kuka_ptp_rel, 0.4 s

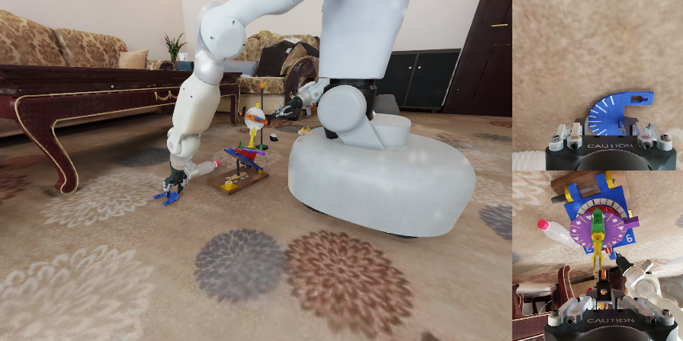R joints -49 24 -30 98 -131 -17 23, 371 -118 282, 44 82 -36, -85 51 14, 20. L joints 6 -59 90 -38 73 -5 -3, 585 351 15, 49 -7 -87, 15 99 0, 49. Camera -126 840 474, 47 -78 -41, -86 -52 0

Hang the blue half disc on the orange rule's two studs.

R: GRIP(0.0)
L: PTP_REL {A1 -12.47, A2 12.98, A3 7.11, A4 -25.99, A5 15.17, A6 3.97, A7 4.34}
L: GRIP(5.6)
